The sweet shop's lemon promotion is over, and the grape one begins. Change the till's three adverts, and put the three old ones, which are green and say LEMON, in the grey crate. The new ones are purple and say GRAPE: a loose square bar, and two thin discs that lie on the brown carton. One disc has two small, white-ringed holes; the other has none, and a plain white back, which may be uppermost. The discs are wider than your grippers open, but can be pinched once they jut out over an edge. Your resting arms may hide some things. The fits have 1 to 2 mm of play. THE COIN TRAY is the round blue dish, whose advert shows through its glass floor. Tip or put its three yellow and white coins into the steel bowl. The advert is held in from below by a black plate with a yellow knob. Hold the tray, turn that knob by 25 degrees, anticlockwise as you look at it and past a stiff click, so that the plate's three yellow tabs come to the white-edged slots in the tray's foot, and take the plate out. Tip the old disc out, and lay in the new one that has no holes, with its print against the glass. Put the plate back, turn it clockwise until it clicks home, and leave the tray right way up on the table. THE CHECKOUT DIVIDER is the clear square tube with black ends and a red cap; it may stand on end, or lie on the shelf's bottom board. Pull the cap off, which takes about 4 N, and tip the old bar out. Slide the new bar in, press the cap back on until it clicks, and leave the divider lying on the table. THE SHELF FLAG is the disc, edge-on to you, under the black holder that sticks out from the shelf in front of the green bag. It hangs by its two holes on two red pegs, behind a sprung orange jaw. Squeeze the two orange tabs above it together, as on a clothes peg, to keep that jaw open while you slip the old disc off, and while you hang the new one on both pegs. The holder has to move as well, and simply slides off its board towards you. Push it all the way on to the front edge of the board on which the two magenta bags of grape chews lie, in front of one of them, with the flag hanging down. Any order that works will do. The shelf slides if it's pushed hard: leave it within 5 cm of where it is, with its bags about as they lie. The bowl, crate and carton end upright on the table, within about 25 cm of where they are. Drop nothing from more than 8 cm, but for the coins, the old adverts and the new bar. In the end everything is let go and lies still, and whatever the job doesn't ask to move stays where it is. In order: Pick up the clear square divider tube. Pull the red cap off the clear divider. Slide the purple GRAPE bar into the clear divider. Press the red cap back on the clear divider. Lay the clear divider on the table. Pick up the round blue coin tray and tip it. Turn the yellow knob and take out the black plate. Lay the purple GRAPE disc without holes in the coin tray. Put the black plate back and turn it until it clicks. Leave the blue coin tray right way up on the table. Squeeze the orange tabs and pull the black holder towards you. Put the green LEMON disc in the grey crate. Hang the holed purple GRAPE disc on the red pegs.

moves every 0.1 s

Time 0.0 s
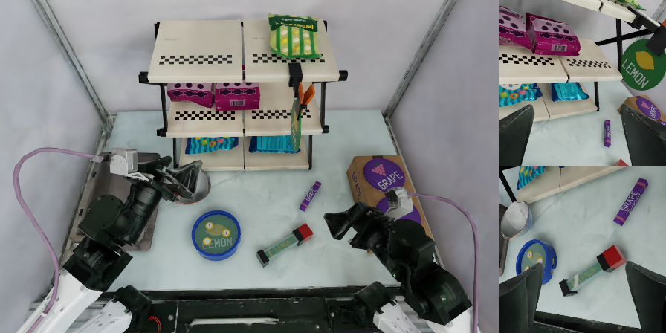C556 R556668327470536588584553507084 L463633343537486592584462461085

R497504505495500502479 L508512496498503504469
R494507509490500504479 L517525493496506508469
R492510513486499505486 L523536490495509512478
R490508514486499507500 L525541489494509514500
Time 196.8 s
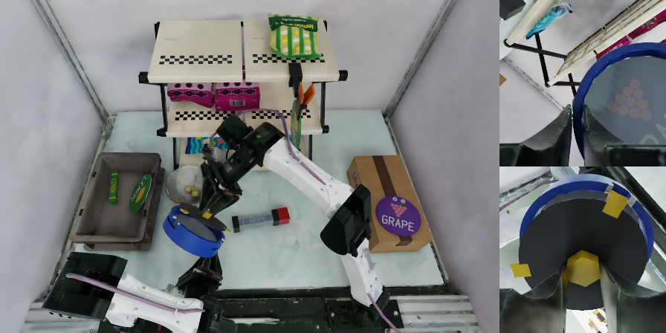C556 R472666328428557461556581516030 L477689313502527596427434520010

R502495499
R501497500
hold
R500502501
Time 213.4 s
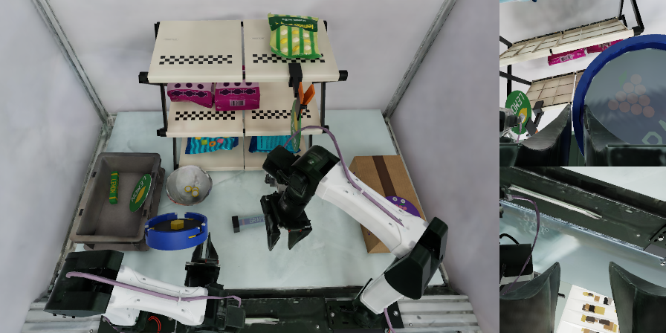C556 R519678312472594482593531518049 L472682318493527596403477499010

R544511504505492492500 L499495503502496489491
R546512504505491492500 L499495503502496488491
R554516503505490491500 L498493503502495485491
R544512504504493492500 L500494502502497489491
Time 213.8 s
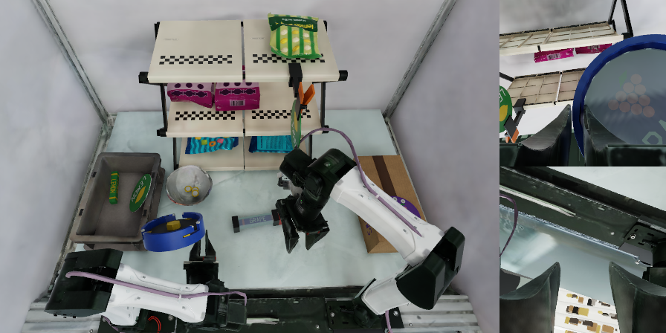C556 R531680312477596484593527526049 L471681319491527596401489494010

R544510505504492493500 L499494502502497488491
R546512506504491493500 L498494502502496487491
R554515505503491492500 L498493503502495484491
R544511505503493492500 L499493502502497487491
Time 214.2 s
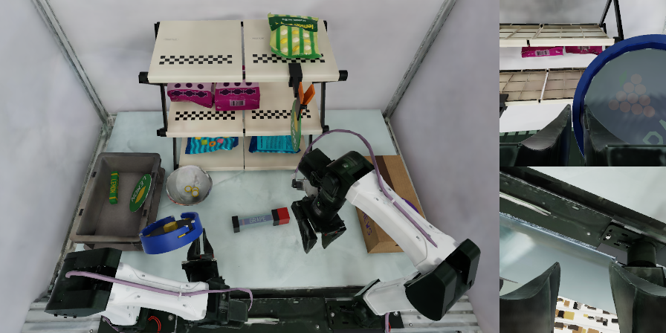C556 R542683313480597487592524532049 L470680320489527596401502489010

R543510506503492493500 L499494502502497487491
R545511508502492493500 L498494502503496486491
R553514510502493493500 L497494503503495483491
R543510508502495494500 L499495502503497487491
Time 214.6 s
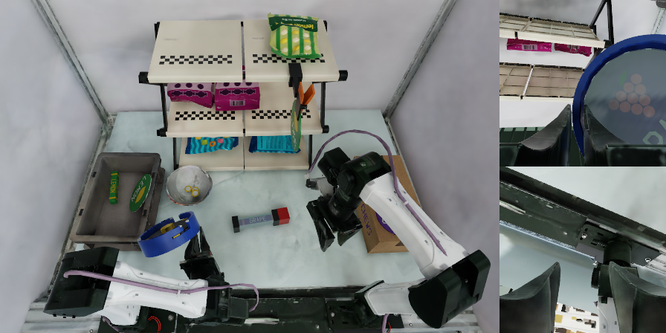C556 R553685316482598490591520535049 L468680321488527596403515484010

R543509508502494494500 L499495502502497487491
R544509509502493494500 L499495502503497486491
R551512511501494494500 L499494502503496483491
R542510509500495495500 L500495502503497486491
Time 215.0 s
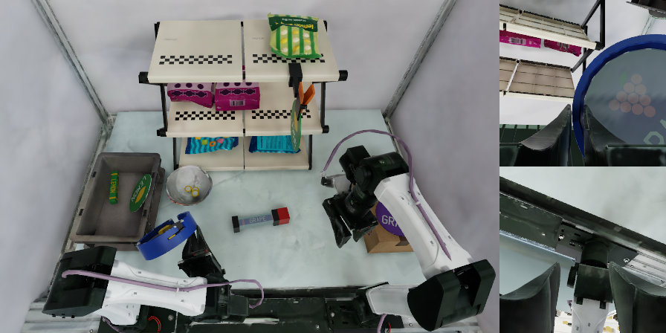C556 R564686319484598493591517537049 L467679321487527595406527479010

R541509510500494495500 L501495502503497486491
R543509513500494495500 L500495502503496485491
R550511516500496495500 L499495502503495482491
R541510513499497495500 L501495501503497485491
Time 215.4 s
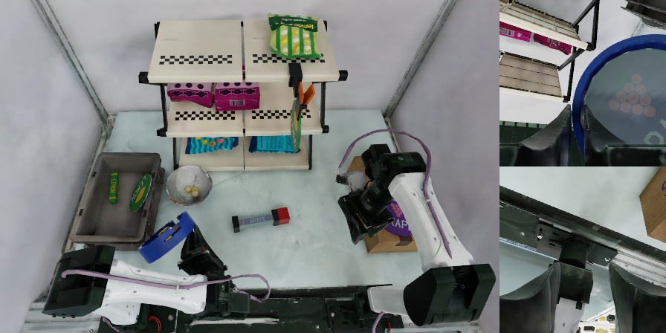C556 R574687322485599495591515538049 L466679321486528595412540475010

R541512514498495496500 L500496502503497486491
R543512515498493497500 L499496502503496485491
R550513517498494497500 L498496502503495482491
R541511515499496497500 L501496502503497485491
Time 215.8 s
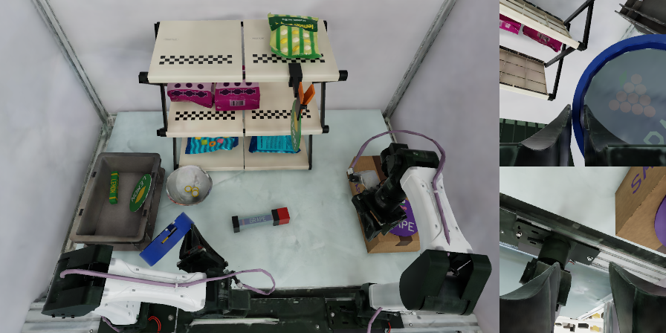C556 R584690324486599493591516539049 L464679322485528595419551472010

R541510515500494498500 L500496501502497485491
R544509514499493498500 L500497502502496484491
R552511515498493499500 L500497502503495482491
R543510512498495498500 L502498502502496485491
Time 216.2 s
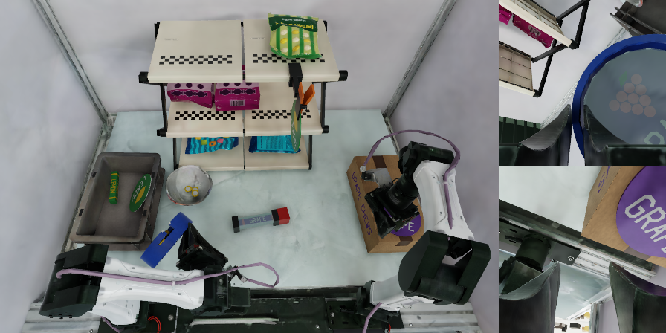C556 R595693328485599493590516541049 L463678322484528595427561469010

R529508508499494498500 L501499501503495482491
R516503505499495498500 L500500502503494478491
R512502504499496498500 L498500502503492474491
R511501503498498498500 L498501503503491471491
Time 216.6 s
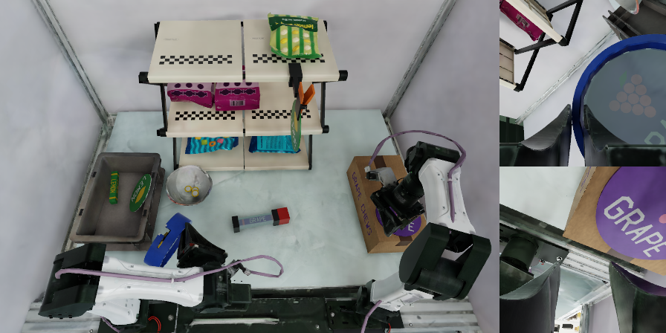C556 R598694329486599493588516545049 L461678323482528594441573466010

R511502502498499498500 L499501502503491470491
R509502501 L499503502503491469491
R506502500 L500504502503490468491
R504501499 L500505502503490468491
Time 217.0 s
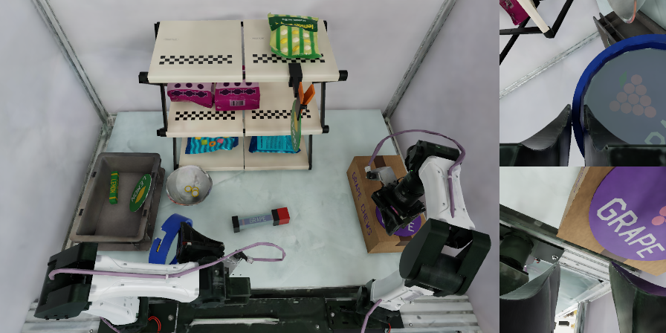C556 R600694330487599492587515546049 L459678323480529594464587465010

R502500500 L501506502503489467491
L502507502503489467491
L502507503502489467491
L503508503502489466491
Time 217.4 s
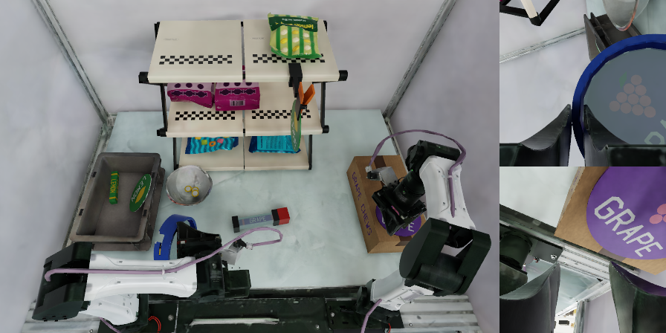C556 R600694330488599491588515546049 L457679324477530593490594467010

L503509503502488466491
L504510503502488466491
L505511503501488466491
L504511503501488465491
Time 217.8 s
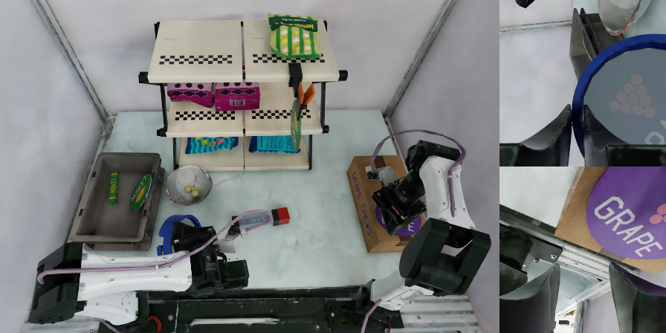C556 R600694330488599491588515546049 L455681325474532591516594471010

L504511503502487465491
L504512504502487465491
L503515504502486465491
L503516504502486465491
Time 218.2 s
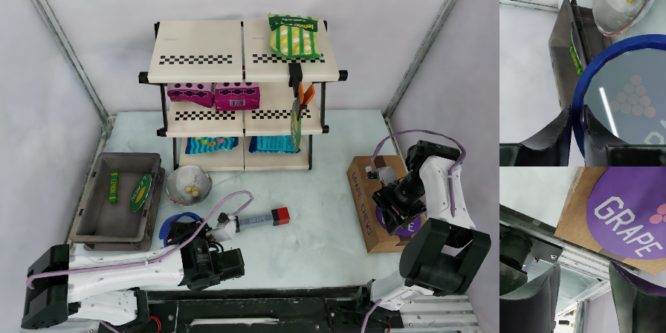C556 R600694330488599491588515546049 L452682326470536588543588479010

L501519503503486465491
L500523503503487466491
L498530501503487467491
L499533501503487467492
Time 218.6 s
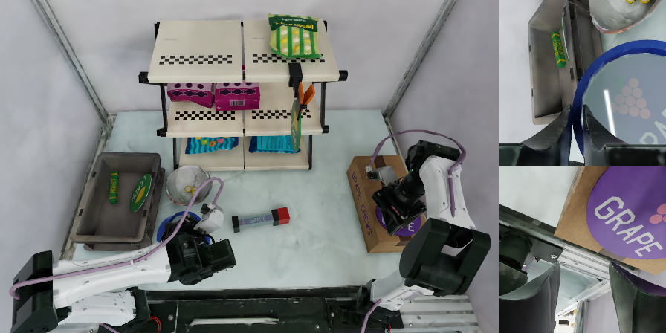C556 R600694330488599491588515546049 L447686327467540586565575490009

L502535500504487466492
L504536500504487465492
L505538500505486464492
L507538500506486463492
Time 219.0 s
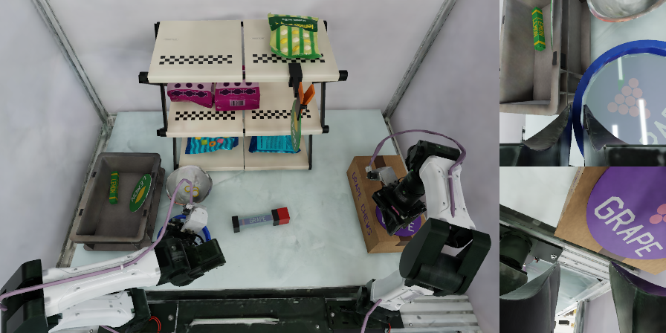C556 R600694330488599491588515546049 L443694325465544583581559503009

L509538500506486463492
L511538500507486463492
L513537500507485463492
L514536500508485463492
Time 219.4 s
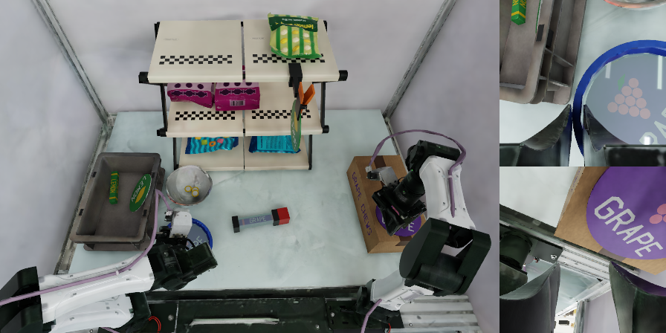C556 R600694330488599491588515546049 L440704324464547581590539517009

L516527502507489469492
L518525503506492474492
L519522504505494479492
L519523505504496481492
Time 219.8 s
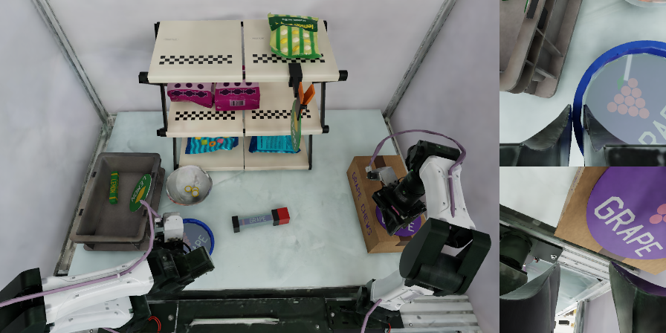C556 R600694330488599491588515546049 L440710323464548580593525526009

L517522504503497484492
L516520504502498486492
L515519503501499488492
L515519503501499489492
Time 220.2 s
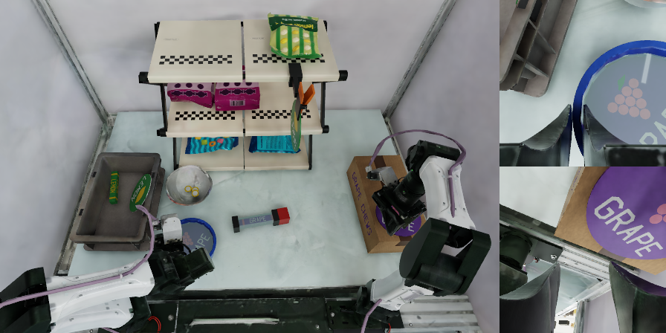C556 R600694330488599491588515546049 L441712324465548581594519529009

L514520502501500490492
L514521502500500491492
L512518501500500492492
L512515501499501493492
